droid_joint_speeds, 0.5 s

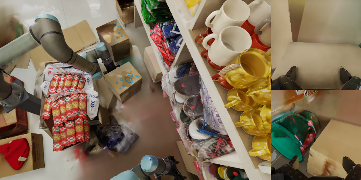R joints 86 -45 129 -207 -122 -2, 550 -521 -51, 43 -56 -71, 31 83 -46, 88. L joints 73 -17 87 -167 -121 76, 634 282 -296, -4 -52 -85, 100 -6 -1, 88. Camera 412 -260 1087, 19 25 -95, 78 -62 0

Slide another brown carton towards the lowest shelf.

[0.00, 0.00, 0.00, 0.00, 0.00, 0.00, 0.00, -0.06, 0.07, -0.14, 0.18, -0.07, -0.11, 0.00]
